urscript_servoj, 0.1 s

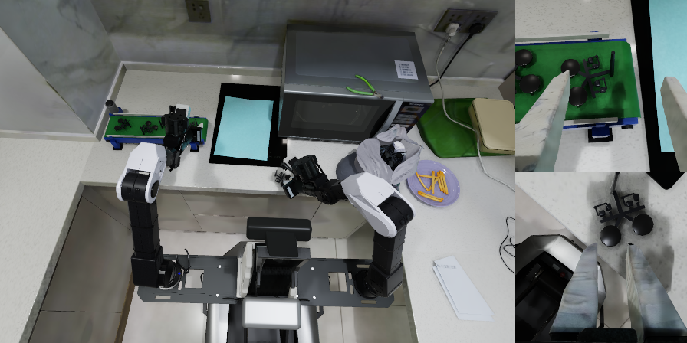R joints 38 115 -48 -15 0 0, 326 -64 72, 48 39 -78, 62 -78 0, 23. L joints -5 123 -59 -32 -3 -3, 504 294 142, 86 -9 -50, -10 -99 0, 65. Camera -105 49 970, 46 0 -89, 3 -100 2
servoj([0.6681, 2.0147, -0.8427, -0.2607, 0.0045, 0.0057]) # right
rq_move(196) # right
servoj([-0.0815, 2.1388, -1.0237, -0.5568, -0.0458, -0.0437]) # left
rq_move(92) # left

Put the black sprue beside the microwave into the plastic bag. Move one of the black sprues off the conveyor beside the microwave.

servoj([0.6701, 2.0047, -0.8412, -0.2786, 0.0064, 0.0095]) # right
rq_move(193) # right
rq_move(91) # left
